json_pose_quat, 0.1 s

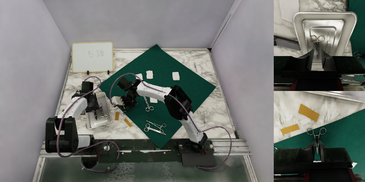R 254 87 19, -17 39 -91, 91 41 0, 14. L 237 309 32, 33 10 -94, 28 -96 -1, 30. Camera -154 41 950, 49 -1 -87, -2 -100 0
{"right": {"position": [0.254, 0.087, 0.019], "rotation": [0.182, -0.530, -0.820, -0.118], "gripper": 0.014}, "left": {"position": [0.237, 0.309, 0.032], "rotation": [0.027, -0.975, -0.139, -0.173], "gripper": 0.030}}

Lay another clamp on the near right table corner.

{"right": {"position": [0.251, 0.078, 0.093], "rotation": [0.179, -0.542, -0.813, -0.111], "gripper": 0.000}, "left": {"position": [0.231, 0.308, 0.055], "rotation": [0.029, -0.976, -0.138, -0.165], "gripper": 0.031}}
